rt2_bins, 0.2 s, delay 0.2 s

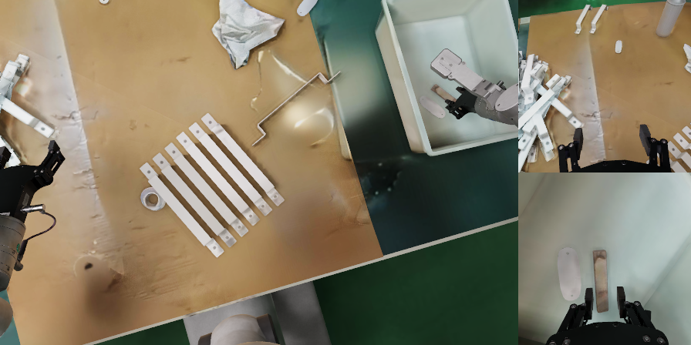R 389 -619 52, 32 -17 -93, 57 -75 33, 29. L 458 231 273, 80 -11 -59, -13 -99 0, 70. Camera 300 -80 874, 5 -6 -100, -27 -96 4

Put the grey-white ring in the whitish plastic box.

0 128 129 127 128 128 128 149 128 128 128 128 128 128 0
